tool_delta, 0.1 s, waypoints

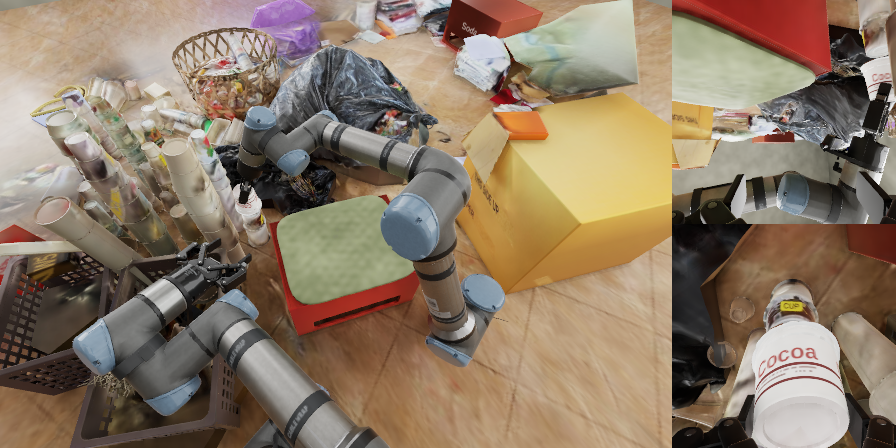R -310 760 677, -37 93 -1, 2 0 -100, 71. L -238 609 374, 46 34 82, -87 0 49, 88. Camera 1016, -1 81 59, 100 1 0

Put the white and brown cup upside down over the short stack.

R503500513500500501460 L500500500500500500500
